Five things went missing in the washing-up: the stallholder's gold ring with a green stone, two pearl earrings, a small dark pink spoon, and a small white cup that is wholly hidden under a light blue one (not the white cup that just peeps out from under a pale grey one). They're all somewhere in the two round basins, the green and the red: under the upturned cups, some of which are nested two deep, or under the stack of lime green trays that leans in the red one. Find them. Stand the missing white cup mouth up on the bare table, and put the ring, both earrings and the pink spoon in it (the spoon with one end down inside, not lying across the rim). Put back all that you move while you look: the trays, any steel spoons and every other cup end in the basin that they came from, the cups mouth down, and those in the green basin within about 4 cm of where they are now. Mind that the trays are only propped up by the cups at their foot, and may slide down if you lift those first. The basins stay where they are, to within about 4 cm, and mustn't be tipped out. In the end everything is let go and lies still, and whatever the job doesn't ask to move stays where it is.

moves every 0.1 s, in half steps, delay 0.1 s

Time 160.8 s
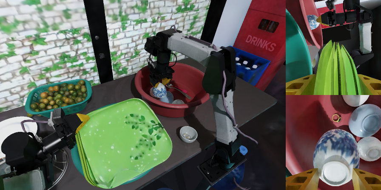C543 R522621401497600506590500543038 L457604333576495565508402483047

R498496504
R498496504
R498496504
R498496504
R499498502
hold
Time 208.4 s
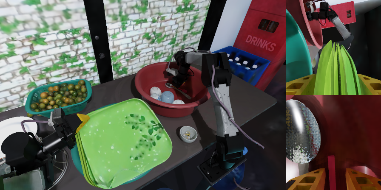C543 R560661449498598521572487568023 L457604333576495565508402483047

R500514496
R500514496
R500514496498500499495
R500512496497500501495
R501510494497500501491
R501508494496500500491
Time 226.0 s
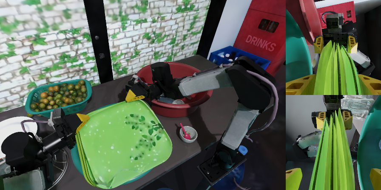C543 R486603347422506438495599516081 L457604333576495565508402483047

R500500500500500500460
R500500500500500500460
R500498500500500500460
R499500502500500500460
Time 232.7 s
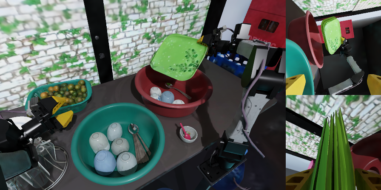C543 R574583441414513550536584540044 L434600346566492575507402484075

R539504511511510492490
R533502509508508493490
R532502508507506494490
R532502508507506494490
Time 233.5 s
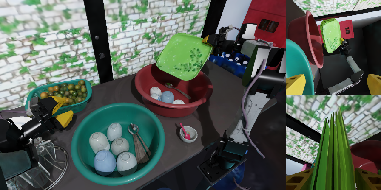C543 R581583443418514555542580543044 L434600346566492575507402484075

R516502503504504497490
R514500502504504497490
R514502502
R514502502
R513502501
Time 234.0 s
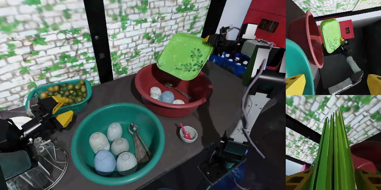C543 R582583443418514556543580543044 L434600346566492575507402484075

R508502502
hold
hold
hold
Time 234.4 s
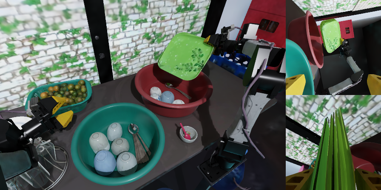C543 R583583443419514557544579543044 L434600346566492575507402484075

hold
R501516503511498492490
R504532506519496482490
R505556509528494473490
R506578511533494467490
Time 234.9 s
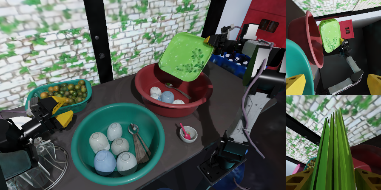C543 R583584444419514557548573549044 L434600346566492575507402484075

R506596507523496473490
R504608502515498483490
R501598498504498491490
R497594492
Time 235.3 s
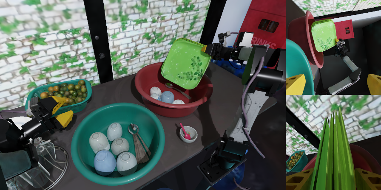C543 R584596446420516558555558559044 L434600346566492575507402484075

R495584491
R494576489
R494566489495498502490
R492558488494498504490
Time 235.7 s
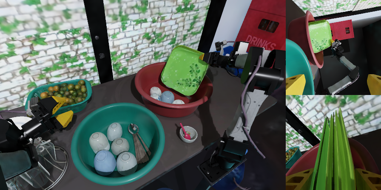C543 R584607446420517558556556560044 L434600346566492575507402484075

R492550488494498504490
R493546486492498503490
R492544485491498505490
R492542485494498504490
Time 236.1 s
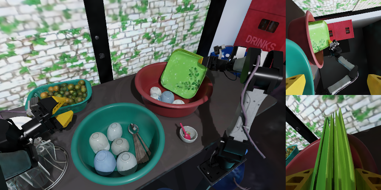C543 R584612446420517558556556561044 L434600346566492575507402484075

R491540487492498503490
R491540487491498505490
R491540487491498505490
R491538487491498505490
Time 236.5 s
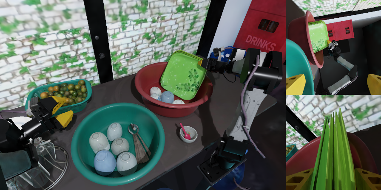C543 R584614446420516558556555562044 L434600346566492575507402484075

R491534487489500504490
R492530488489500504490
R492528489492500503490
R492526489492500503490
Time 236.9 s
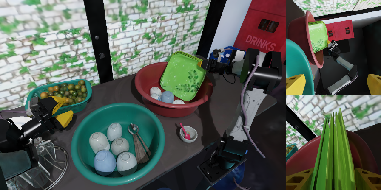C543 R584615445420516558556556561044 L434600346566492575507402484075

R492526489492500503490
R493522490493500501490
R495512496
R498508499
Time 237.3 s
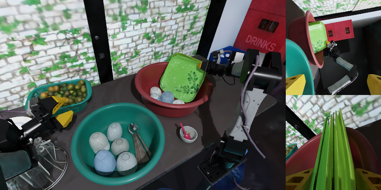C543 R583617444420517558556558560044 L434600346566492575507402484075

R499508497
R499508497
R499508497
R500506500
hold
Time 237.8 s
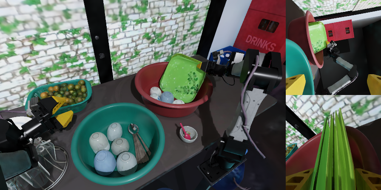C543 R583618444420517558555559559044 L434600346566492575507402484075

hold
hold
R502502501500500500516
R502502501500500500516
R500502500500500500514
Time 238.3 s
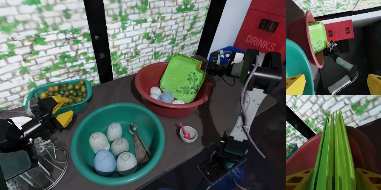C543 R583618444420517558555559559045 L434600346566492575507402484075

hold
R503504504
R503504504
R514492502
R526480501
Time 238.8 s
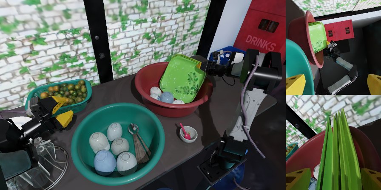C543 R583618443420517557555559559059 L434600346566492575507402484075

R546468491
R561458482508500497500
R560454480514500493500
R538454489521498492500
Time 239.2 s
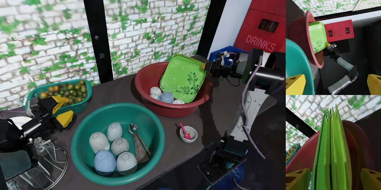C543 R589619440420520557553566553059 L434600346566492575507402484075

R528452491524496491500
R527452490519496493500
R531452490517498492500
R530454492519498493500
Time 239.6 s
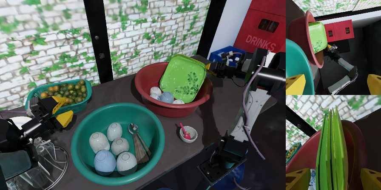C543 R594617438420519556553565554059 L434600346566492575507402484075

R525458494519498493500
R522460495517498492500
R521462497516498494500
R523464498516498494500
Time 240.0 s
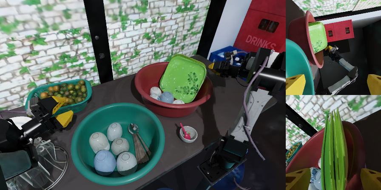C543 R597615436420519556554564555059 L434600346566492575507402484075

R521470499513500495500
R517476501513500495500
R512480503511500496500
R509480504508500497500
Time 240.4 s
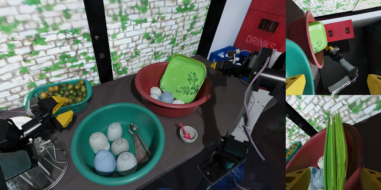C543 R599613435420518557555561557059 L434600346566492575507402484075

R507480503507500499500
R507480503507500499500
R507482503
R505486503
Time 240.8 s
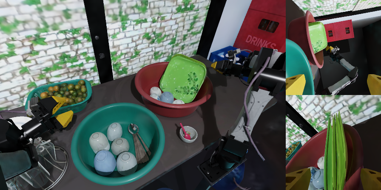C543 R599612435420518557555560558059 L434600346566492575507402484075

R502492501
hold
hold
hold
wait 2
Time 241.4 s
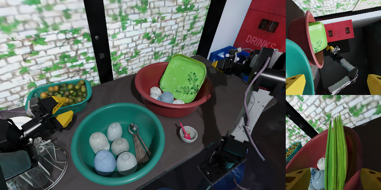C543 R600611435420517557555559559059 L434600346566492575507402484075

hold
hold
hold
hold
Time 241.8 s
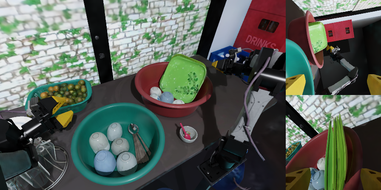C543 R600611435420517557555558560059 L434600346566492575507402484075

hold
hold
hold
hold
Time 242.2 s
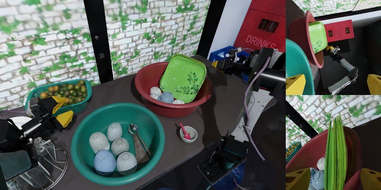C543 R600611435420517557555558560059 L434600346566492575507402484075

done
